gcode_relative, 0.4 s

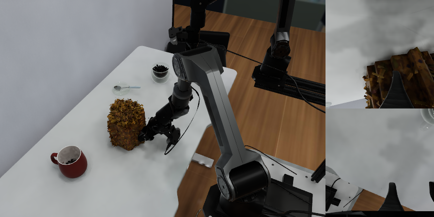R 322 -239 203, 0 1 -100, 46 -89 -1, 52. L 366 108 40, 60 20 -77, -6 98 21, 46. Camera 39 618 780, 31 -64 -71, -90 -43 0

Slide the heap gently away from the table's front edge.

T1 G91 G1 X0.0 Y0.0 Z0.0 A0.0 B0.0 C0.0 S52.3
T2 G91 G1 X24.8 Y0.3 Z-0.4 A0.0 B0.0 C0.0 S46.5
